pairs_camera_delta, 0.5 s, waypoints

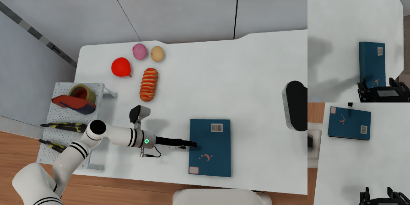R 401 23 659, 19 17 97, -3 -98 17, 48. L 119 151 849, 90 19 39, 43 -22 -88, 63. Camera 919, -26 -29 -92

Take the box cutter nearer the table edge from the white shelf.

R: position x=+0 y=+0 z=+0 grip=-1 | L: position x=-133 y=-21 z=-65 rotation rx=-15.4 ry=-19.9 rz=-18.1 grip=+1
